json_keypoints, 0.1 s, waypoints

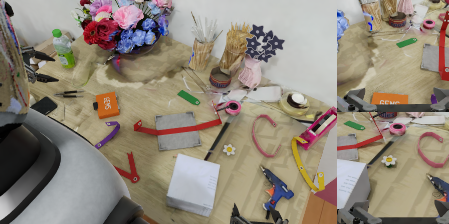R 280 -307 142, 71 36 -61, 46 -89 1, 90. L 304 383 269, 63 -50 -60, -61 -79 2, 96. Camera -14 -225 848, 50 31 -81, 52 -85 0
{"right": {"points": [194.5, -350.8, 214.4, 254.4, -258.5, 141.3, 305.0, -356.5, 142.3]}, "left": {"points": [229.2, 442.0, 340.8, 269.2, 336.7, 269.7, 339.7, 428.3, 267.6]}}

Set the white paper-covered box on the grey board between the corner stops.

{"right": {"points": [192.3, -348.3, 211.9, 252.1, -258.3, 138.5, 301.0, -349.5, 139.4]}, "left": {"points": [232.0, 434.8, 336.3, 268.7, 328.7, 265.0, 341.6, 417.0, 263.1]}}
